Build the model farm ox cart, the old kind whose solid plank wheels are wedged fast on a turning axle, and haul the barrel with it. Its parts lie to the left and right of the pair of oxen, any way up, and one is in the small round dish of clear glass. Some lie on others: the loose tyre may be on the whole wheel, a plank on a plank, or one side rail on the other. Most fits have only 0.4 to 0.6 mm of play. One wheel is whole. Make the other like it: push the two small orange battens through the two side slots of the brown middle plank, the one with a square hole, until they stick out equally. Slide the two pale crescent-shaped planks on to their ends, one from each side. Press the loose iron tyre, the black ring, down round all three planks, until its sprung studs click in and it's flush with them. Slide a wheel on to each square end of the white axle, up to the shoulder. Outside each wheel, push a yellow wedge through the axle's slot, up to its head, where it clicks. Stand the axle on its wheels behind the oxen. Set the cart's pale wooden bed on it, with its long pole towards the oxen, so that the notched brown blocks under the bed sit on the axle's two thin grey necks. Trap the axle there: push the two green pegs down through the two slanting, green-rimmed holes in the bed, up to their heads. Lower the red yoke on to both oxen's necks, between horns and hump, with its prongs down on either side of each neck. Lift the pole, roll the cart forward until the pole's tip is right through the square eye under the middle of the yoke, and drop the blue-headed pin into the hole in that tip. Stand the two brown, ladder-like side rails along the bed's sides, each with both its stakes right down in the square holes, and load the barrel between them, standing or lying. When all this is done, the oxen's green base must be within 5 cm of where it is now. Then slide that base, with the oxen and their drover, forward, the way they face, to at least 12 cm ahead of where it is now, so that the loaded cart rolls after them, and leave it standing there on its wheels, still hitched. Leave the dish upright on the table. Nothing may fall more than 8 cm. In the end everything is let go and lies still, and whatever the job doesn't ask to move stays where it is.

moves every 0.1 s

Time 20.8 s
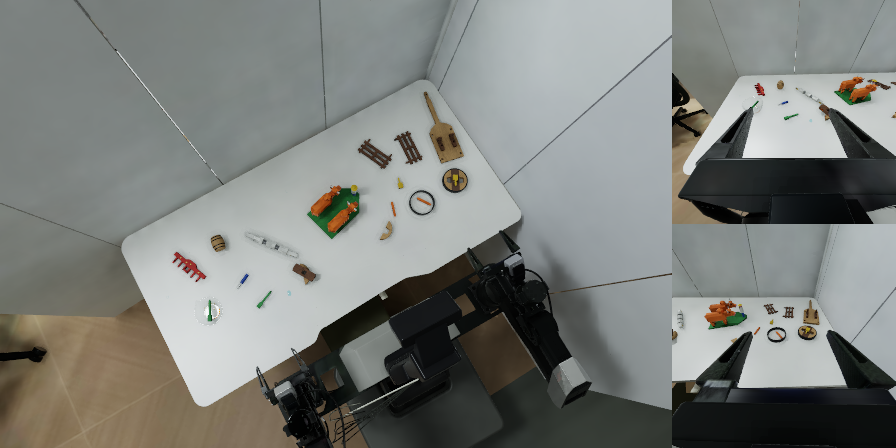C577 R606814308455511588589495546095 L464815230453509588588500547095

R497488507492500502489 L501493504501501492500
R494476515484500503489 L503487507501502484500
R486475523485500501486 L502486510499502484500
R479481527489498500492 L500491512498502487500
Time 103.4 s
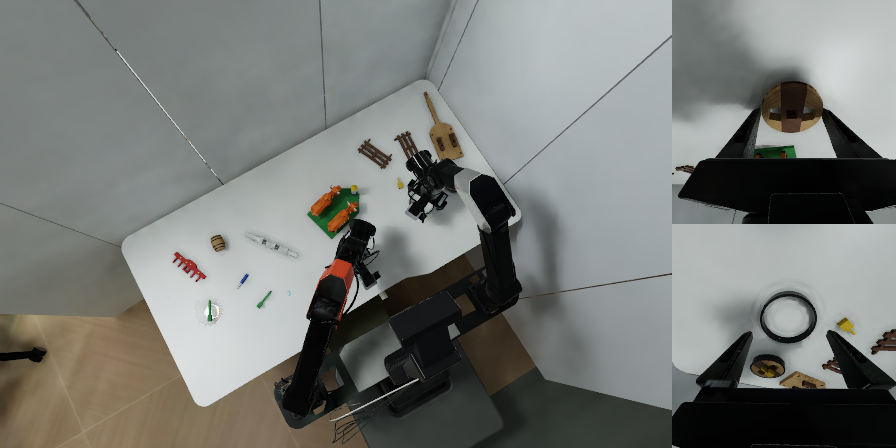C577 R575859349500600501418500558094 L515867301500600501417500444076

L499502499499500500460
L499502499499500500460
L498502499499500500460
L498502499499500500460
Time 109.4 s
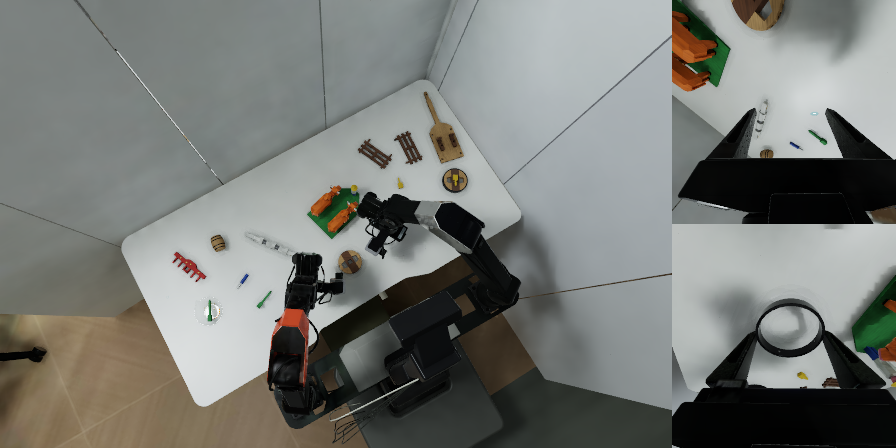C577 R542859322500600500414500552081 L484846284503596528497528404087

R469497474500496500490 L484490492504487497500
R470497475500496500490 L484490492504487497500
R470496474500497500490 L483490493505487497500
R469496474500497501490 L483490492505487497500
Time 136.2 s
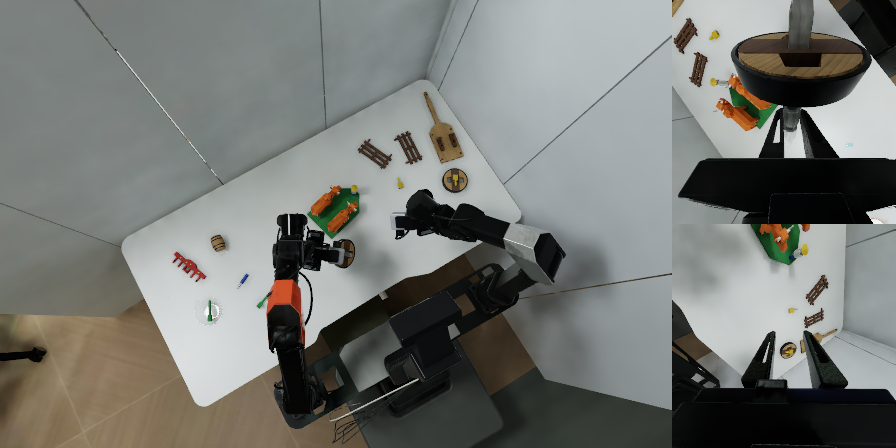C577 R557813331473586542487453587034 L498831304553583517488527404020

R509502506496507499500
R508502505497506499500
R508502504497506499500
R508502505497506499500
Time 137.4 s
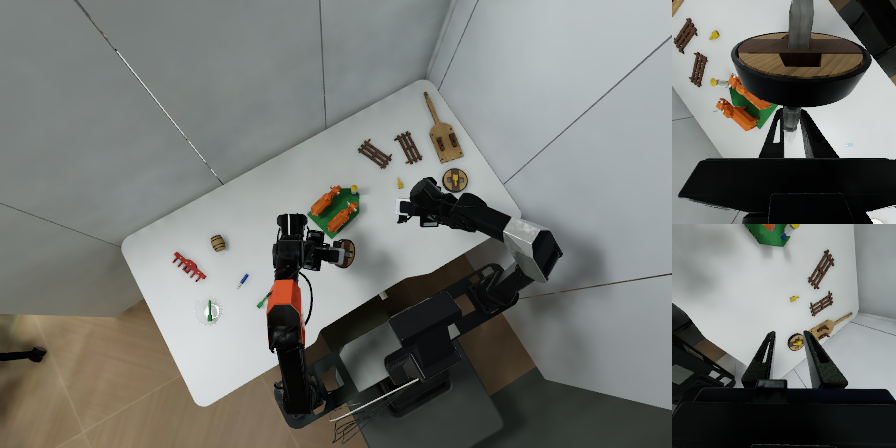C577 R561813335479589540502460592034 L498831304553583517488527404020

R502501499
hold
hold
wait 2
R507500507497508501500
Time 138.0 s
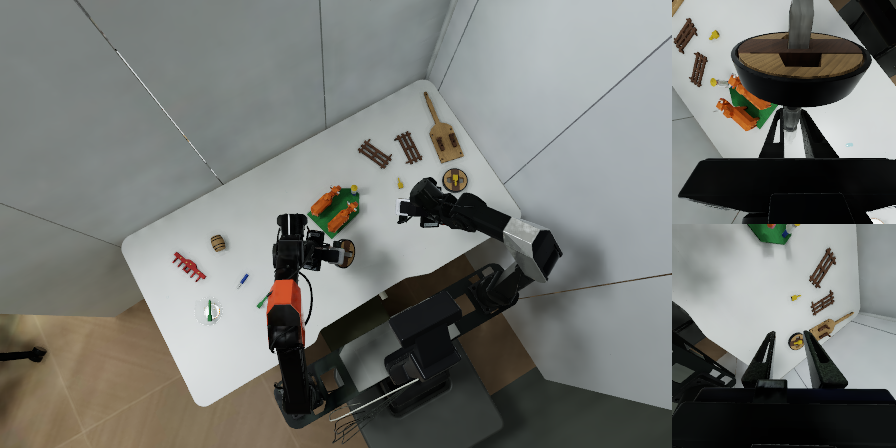C577 R562814335481590539504461592034 L498831304553583517488527404020

R515500513494515502500
R518500516494518501500
R518500516494519501500
R517501516494518502500
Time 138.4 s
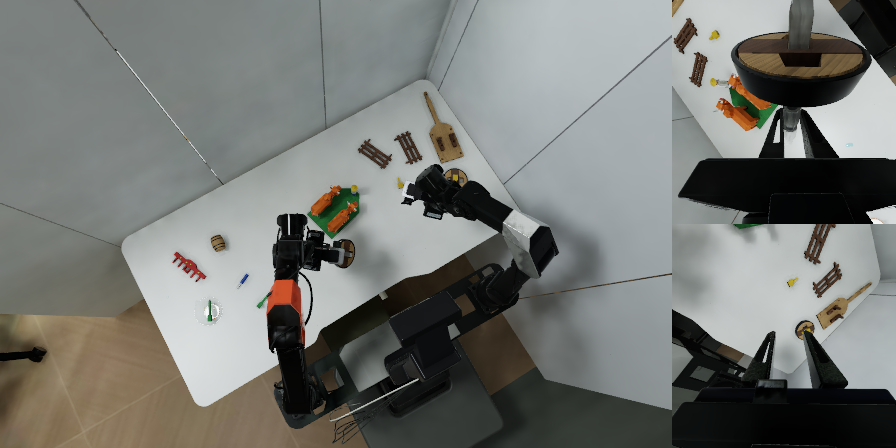C577 R568814340487593536525468591034 L498831304553583517488527404020

R517501517494518502500
R518500516494518502500
R517500516494518502500
R517500516494518501500
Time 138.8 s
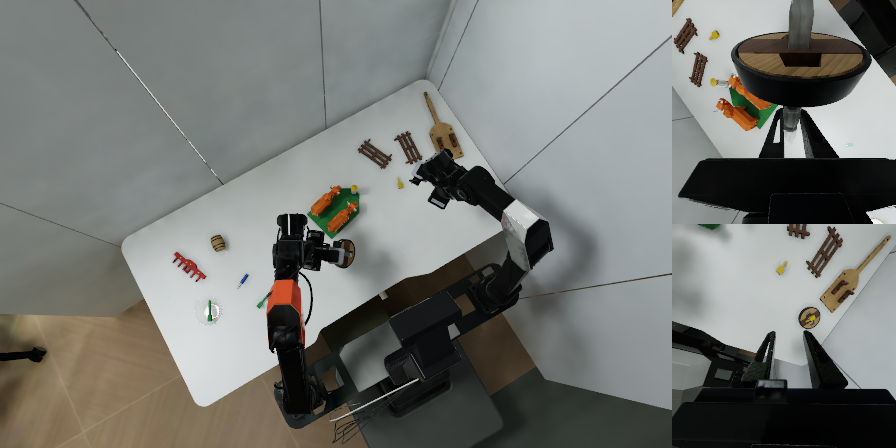C577 R576814346494595529551478583034 L498831304553583517488527404020

R517501516494518501500
R516503515494519502500
R516504514494519502500
R515505514495518502495
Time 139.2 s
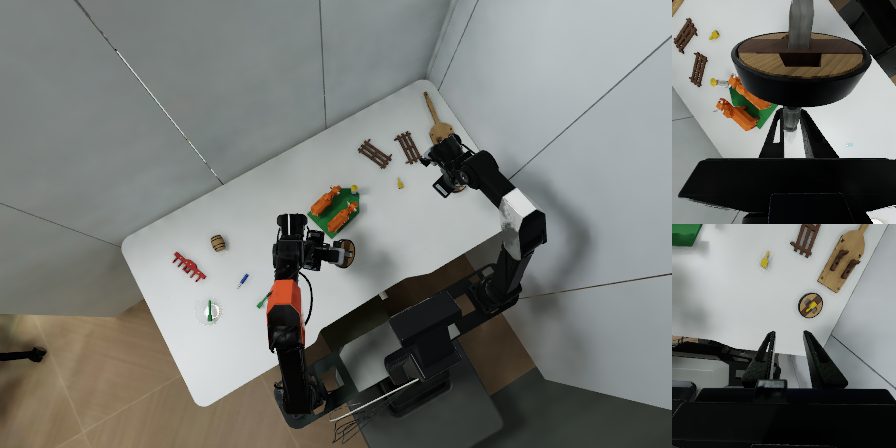C577 R582815352498597522572486568033 L498831304553583517488527404020

R514506513495518502495
R513507512494518502500
R513508512494518502500
R517516515495517501500
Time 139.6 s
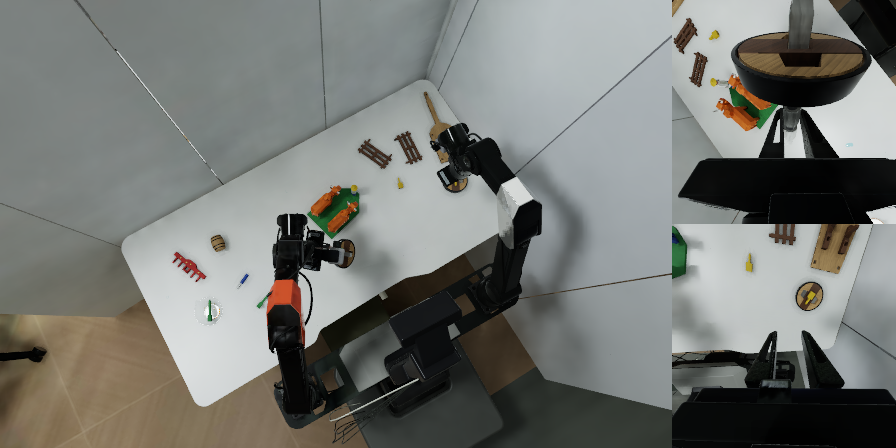C577 R586817356500599516586492550029 L498831304553583517488527404020

R520522518495517501500
R516519514496512501500
R513523512497510501500
R512529511497511502500
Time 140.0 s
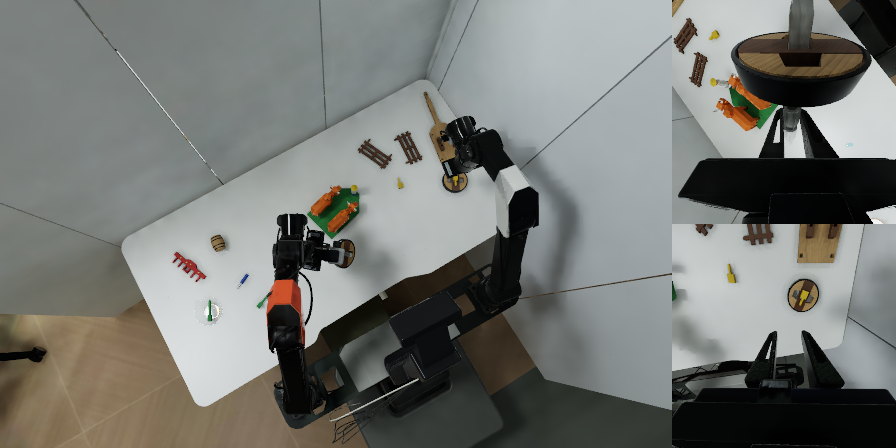C577 R593826362501599510595496532029 L498831304553583517488527404020

R515534511496512501500
R515537509496513501500
R513538508496512501500
R512535507496511501500
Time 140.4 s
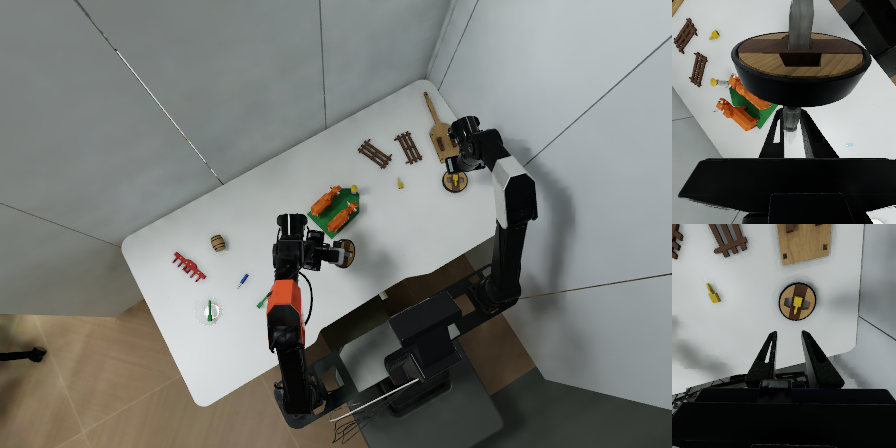C577 R598840366501600506599498515029 L498831304553583517488527404020

R508525505497507501500
R507521504497506501500
R506519504498506501500
R506518504498505501500
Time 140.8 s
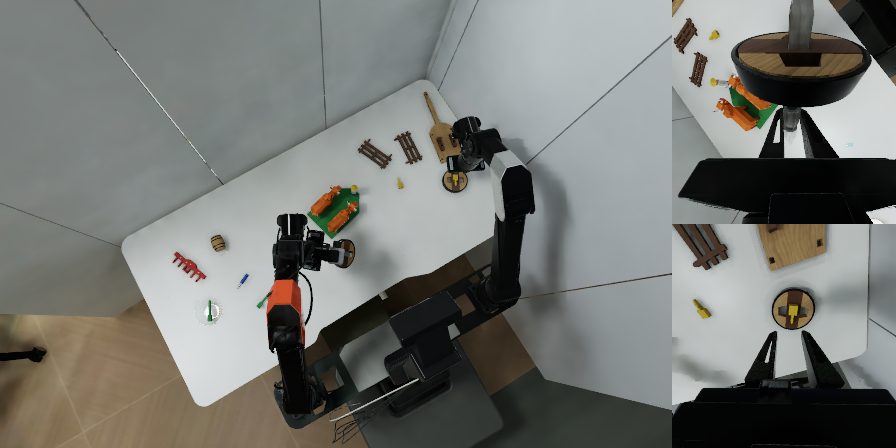C577 R601847368500600503600500507029 L498831304553583517488527404020

R505515502498505501500
R504513502498504500500
R503510502499503500500
R502509503
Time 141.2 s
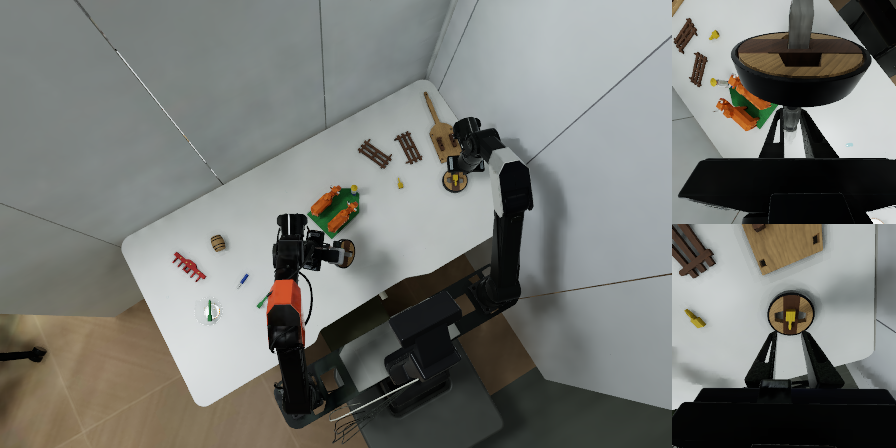C577 R602852369500600501600500502029 L498831304553583517488527404020

R503508503500502501500
R503508501499503501500
R503508501499503500500
R502506501
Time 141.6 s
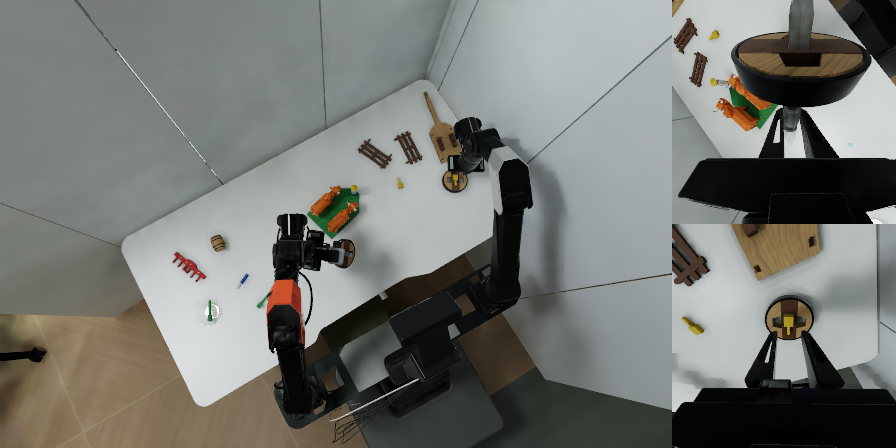C577 R603855370500600500600500499029 L498831304553583517488527404020

R501503500
hold
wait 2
R500507499
R499513499
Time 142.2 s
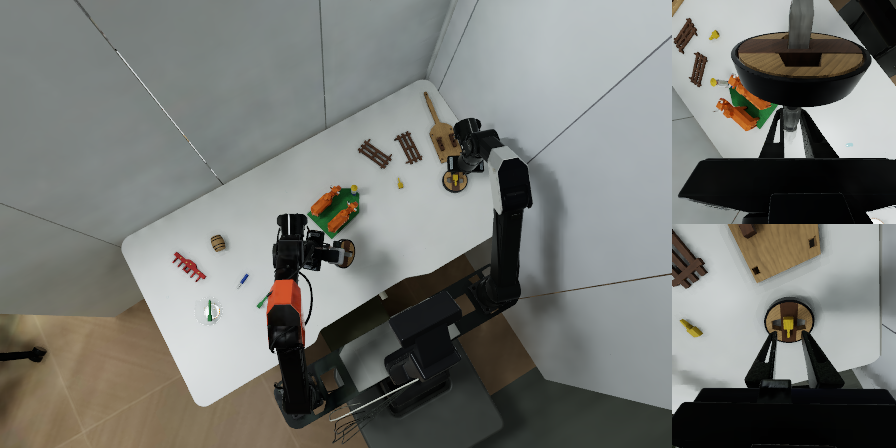C577 R603856370500600501600500498029 L498831304553583517488527404020

R499515497
R499513497
R498510497
R498506499
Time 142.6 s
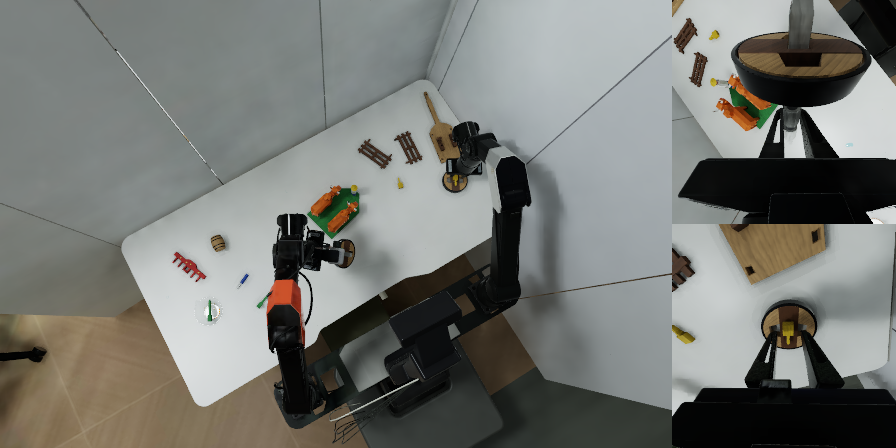C577 R603861370500600501600500497029 L498831304553583517488527404020

R499506499
R499507499
R499508499
R499508499
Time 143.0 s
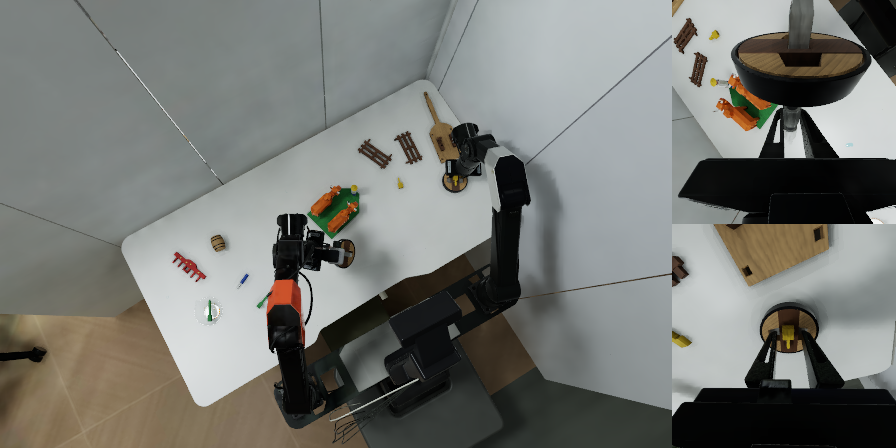C577 R603863370500600501600500497029 L498831304553583517488527404020

R499505499500499500471
R499503499500499500471
R499501499500499500485
R499501499500500500487
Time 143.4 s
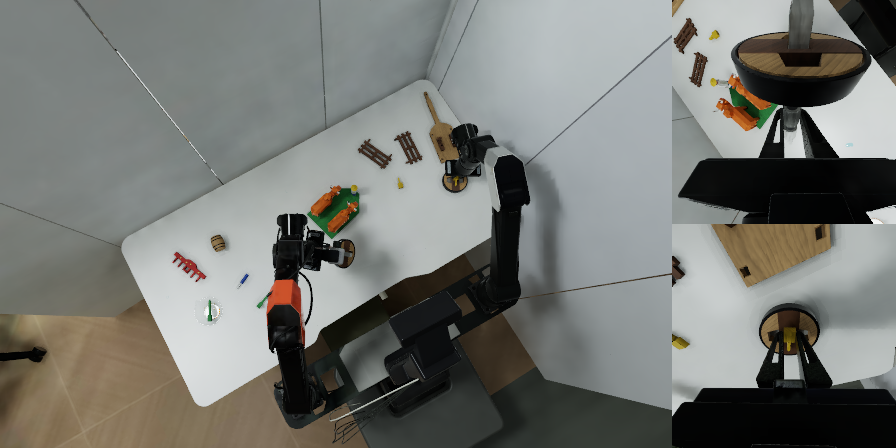C577 R603864370500600501600500498014 L498831304553583517488526404020

R499501499499500500487
R499501499499499500487
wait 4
R499488500
R498474500
R488470494505500501490
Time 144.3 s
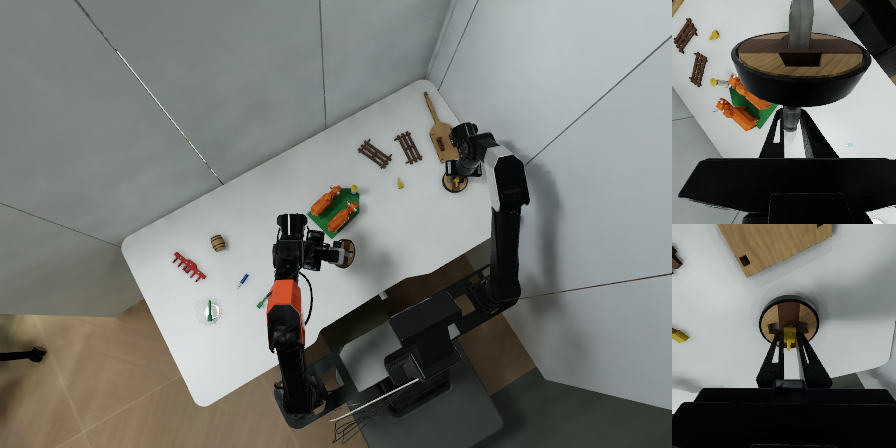C577 R602860368500600498600500498014 L498831304553583517488526404020

R477472490510500502490
R473475482509498502490
R473479480508498503490
R473481480508499504490
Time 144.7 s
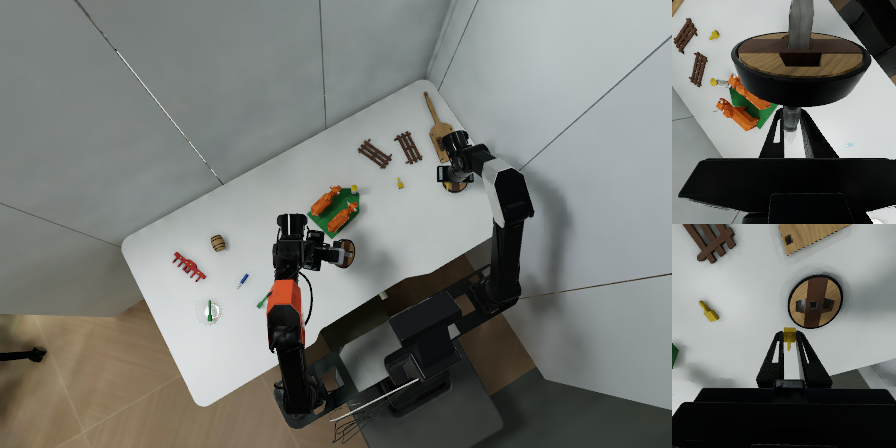C577 R592853362496600509600504499014 L498831304553583517488526404020

R472481479509498504490
R482486487506498502490
R482486486505498503490
R478484485507499505490
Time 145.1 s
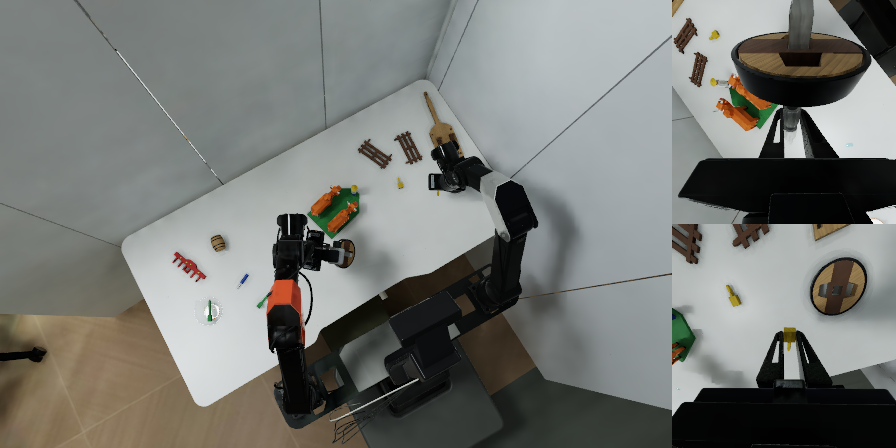C577 R585848357493598516600507500014 L498831304553583517488526404020

R472483479507497505490
R482485487506498504490
R482486487505498505490
R477484484506499506490
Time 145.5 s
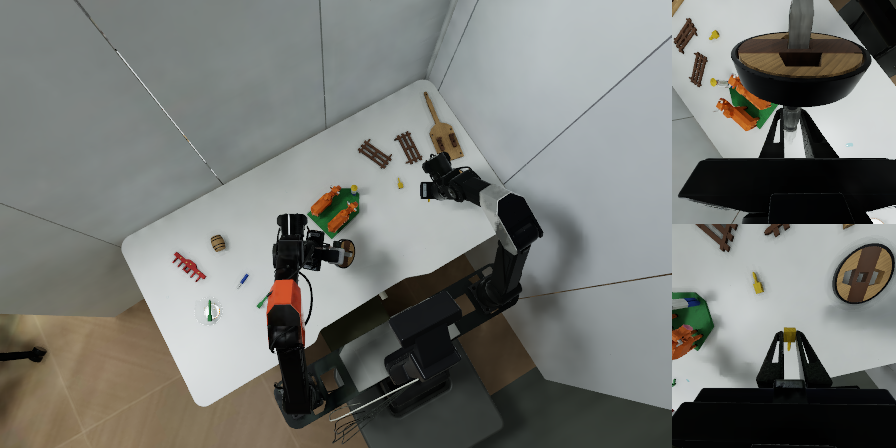C577 R575843350486596523599514503014 L498831304553583517488526404020

R471482479506497507490
R481486487505498505490
R483487487504498506490
R477484484505498508490
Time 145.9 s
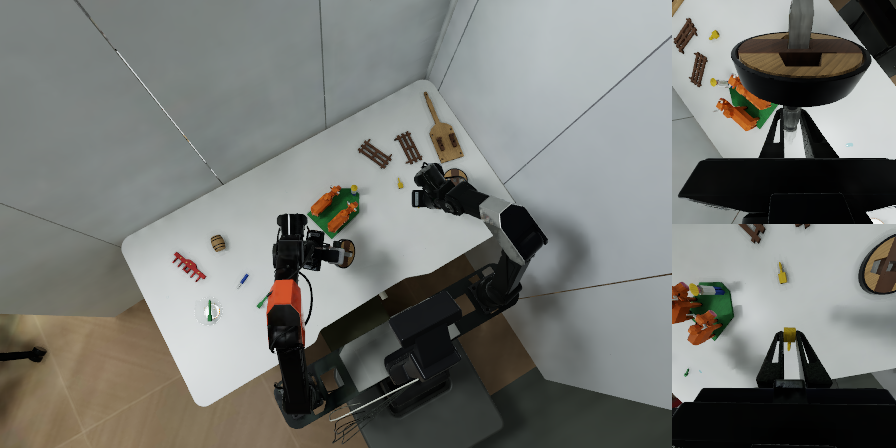C577 R567839345479594528598520506014 L498831304553583517488526404020

R472482479505497509490
R482485487504498506490
R483486487503498506490
R477484484503499509490
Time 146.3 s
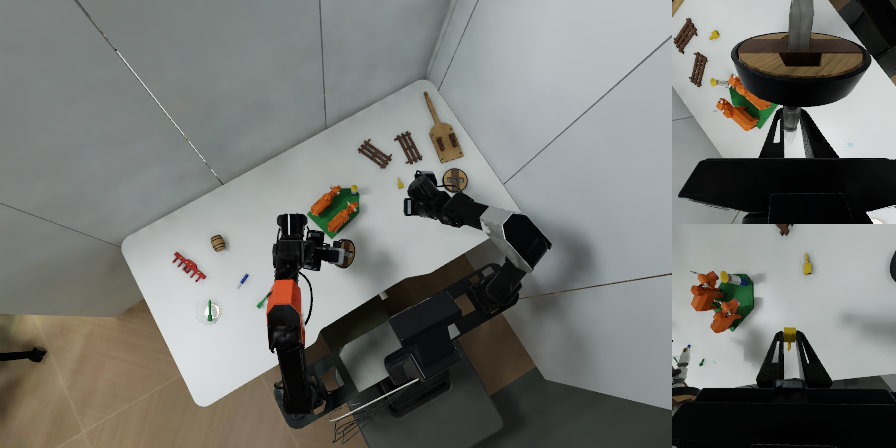C577 R557834337469590531595530509014 L498831304553583517488526404020

R471482479504498510490
R482486487503498507490
R482487486502498507490
R478485483501499509490
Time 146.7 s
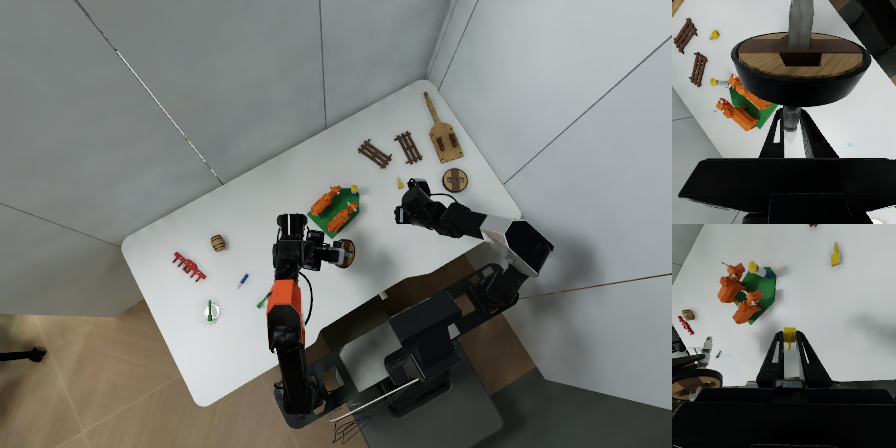C577 R550831332461586532592537511014 L498831304553583517488526404020

R471481479502498511490
R482486487502498508490
R482486486501498508490
R478483483500500510490
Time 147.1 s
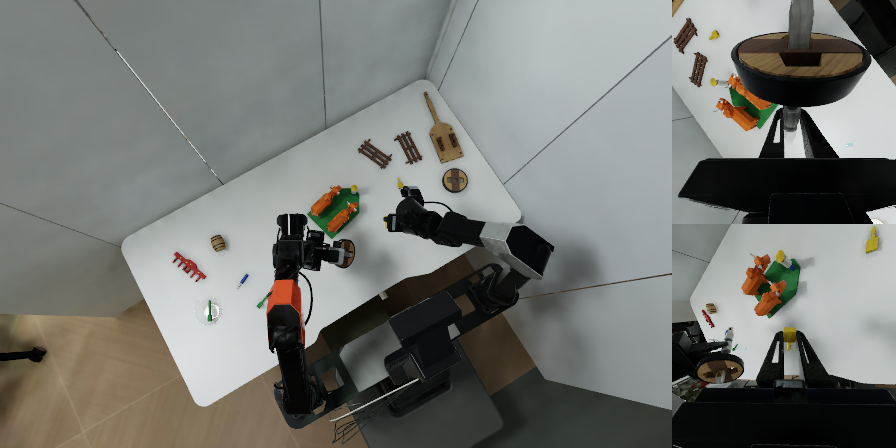C577 R541826326451581532587547513014 L498831304553583517488526404020

R472480480500499512490
R481485487500499508490
R481485487500499508490
R475482484499500511490
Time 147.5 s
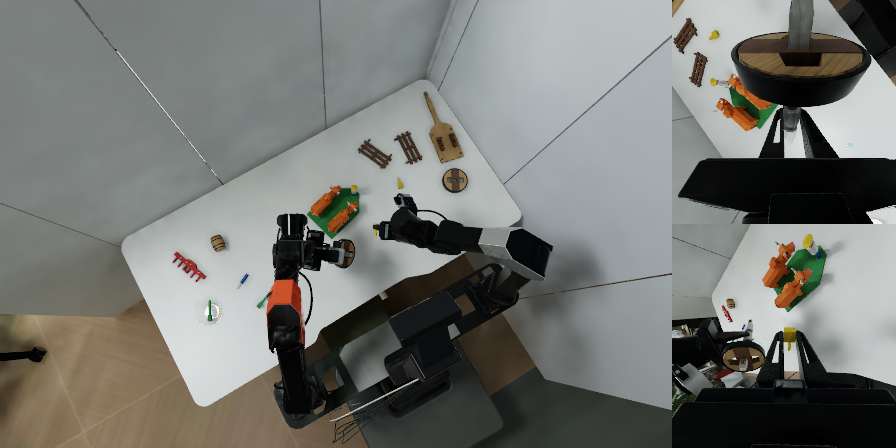C577 R531821318440574531580559513014 L498831304553583517488526404020

R472481481499499512490
R482486487499499508490
R485488490499500506490
R485487491498500507490
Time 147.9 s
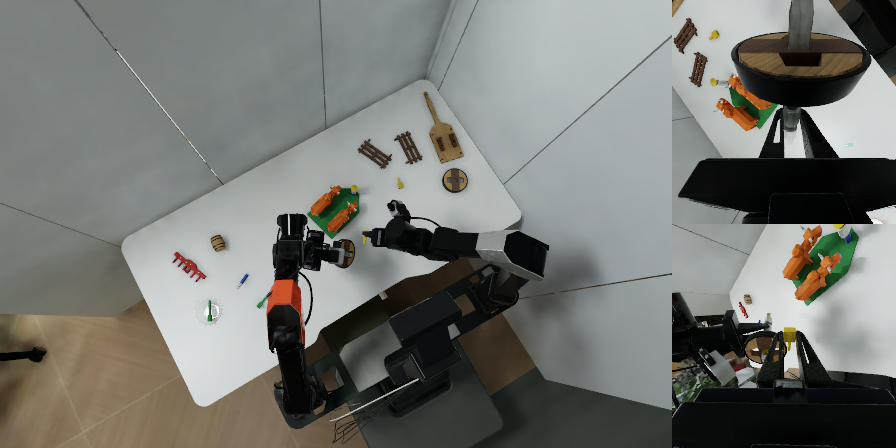C577 R524817313433569529574567512014 L498831304553583517488526404020

R485487491499500507490
R489489493499500506490
R490490494499500505490
R492491496499500504490
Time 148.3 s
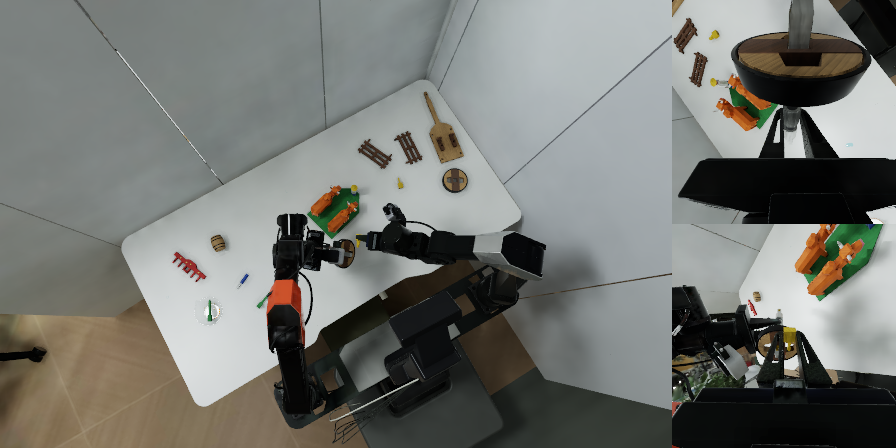C577 R519815310429565527570571511014 L498831304553583517488526404020

R493491496500500504490
R494491497500501504490
R494492497499501504490
R494492497499500504490
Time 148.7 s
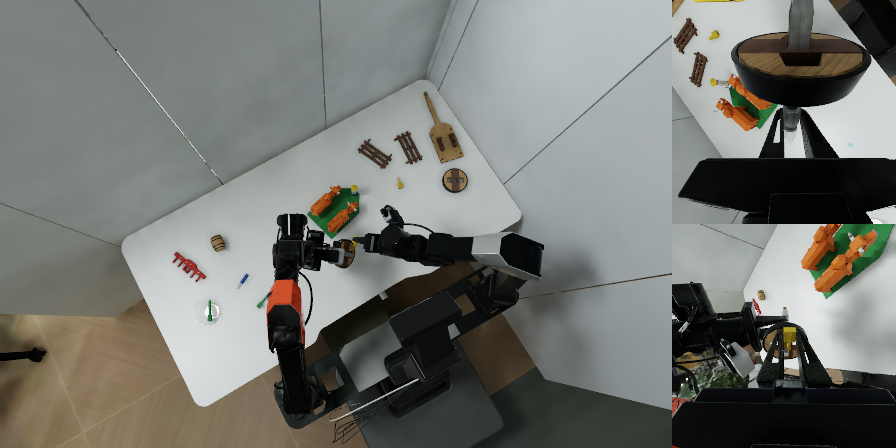C577 R517813308427563527567573510014 L498831304553583517488526404020

R496493498
R498493500
R499494501
R499494501
R499495501
R500495501
R500495501
R500497500
hold
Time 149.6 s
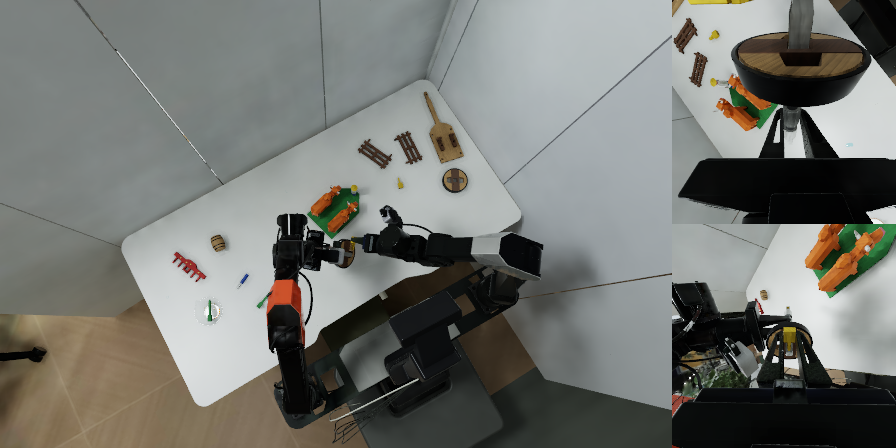C577 R516813308426562526566574510014 L498831304553583517488526404020

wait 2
R498502502501500499490
R496503504502499499490
R495504504502498499490
R495506505502499498490
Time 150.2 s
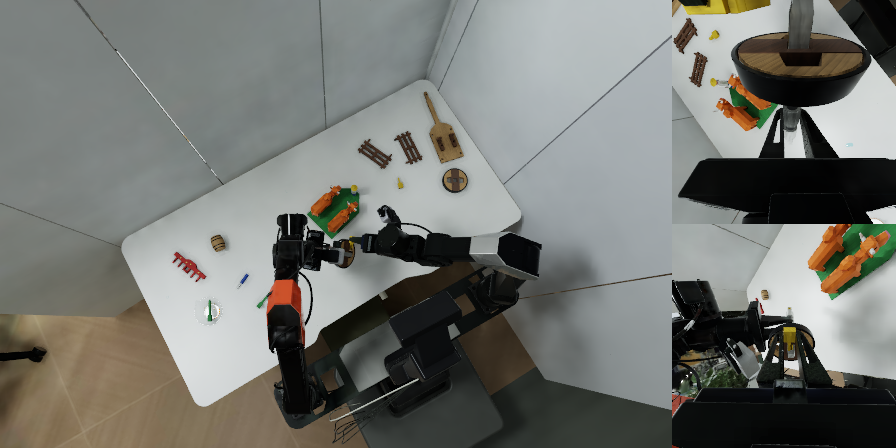C577 R515812308426562526566574513014 L498831304553583517488526404020

R495506502
R495506500
R497504499
R499502500
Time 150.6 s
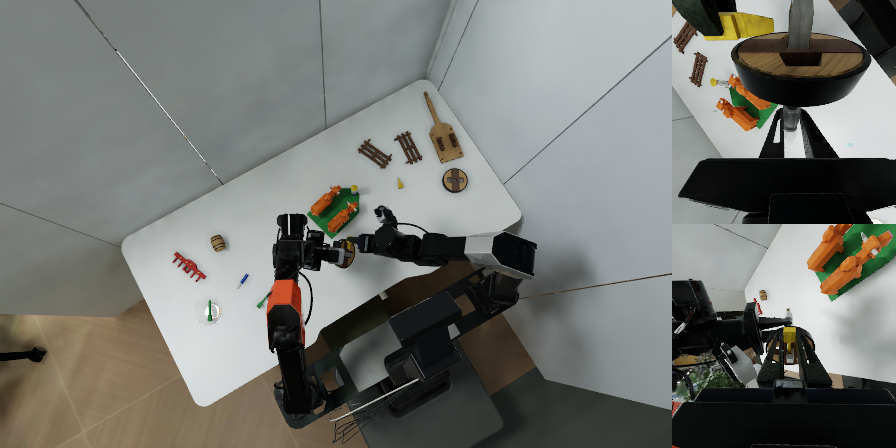C577 R513814309427562527567573513014 L498831304553583517488526404020

hold
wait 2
R500502499
R500504496
R500505495
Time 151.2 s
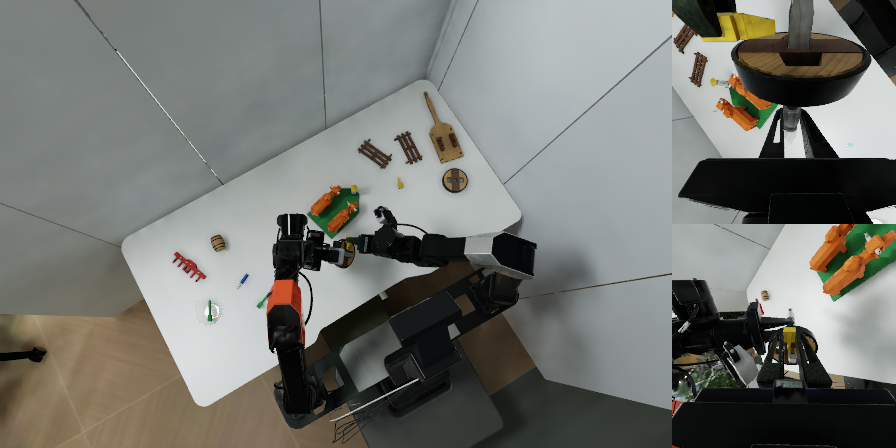C577 R513814308426561527566574513014 L498831304553583517488526404020

R501506495
R501505496
R500504496
R500504495
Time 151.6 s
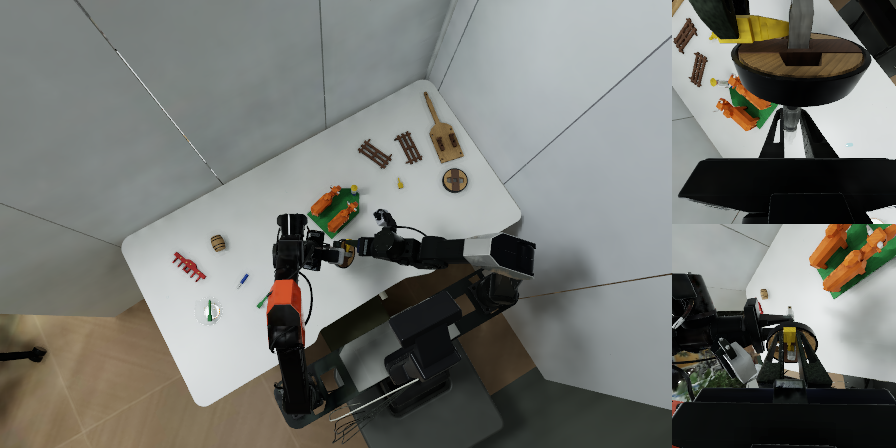C577 R513814307426561528566574513014 L498831304553583516488526404020

R500505493
R500505491
R500506490
R499505490
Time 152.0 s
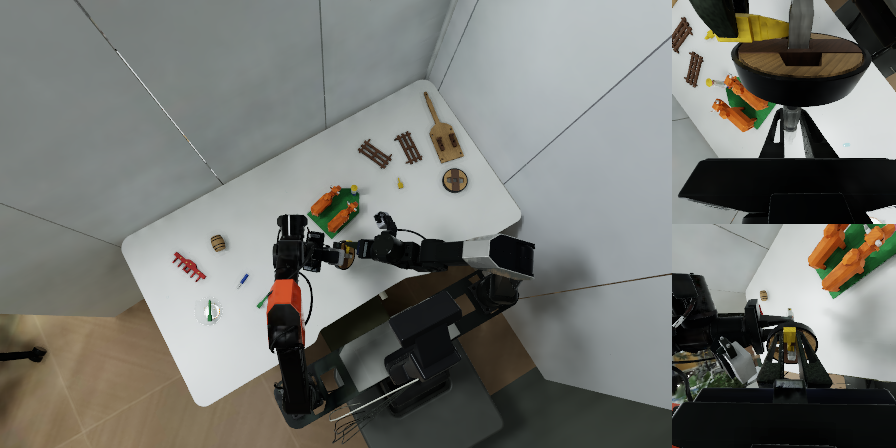C577 R513815306427561530567574513014 L498832303552584515488525404020

R499505488 L500499502
R499506486499497499490 L500499503
R500500500500500500490 L500499503
R500500500 L500499503
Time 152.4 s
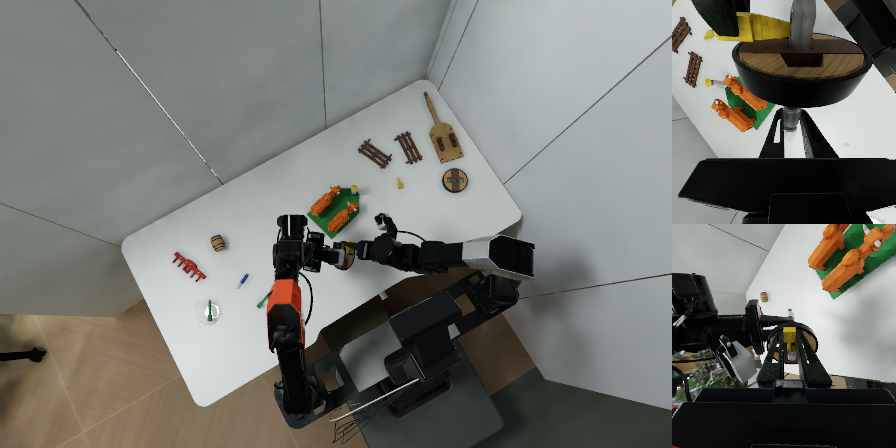C577 R513815306427560532566574512014 L498832303552584515488525404020

L500498503
R500501497
R500502497
R500502497
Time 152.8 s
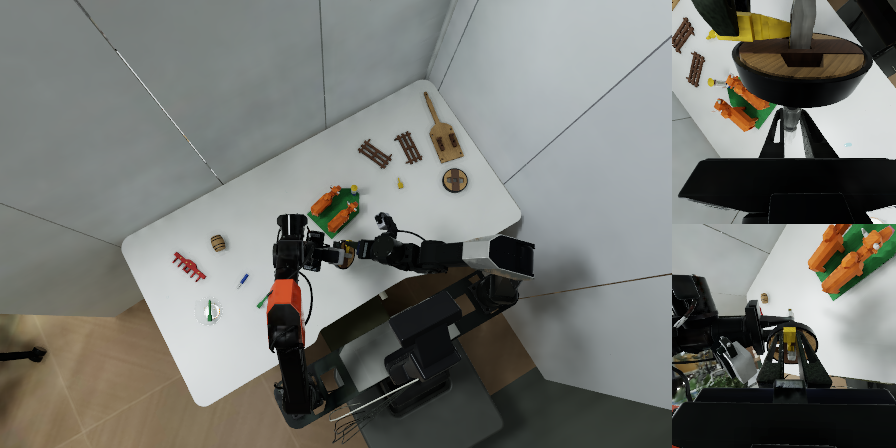C577 R513815306427560532566574512014 L498831303552584516488525404020

R500502497
R500502497
R500501497
R500501498
R500500501
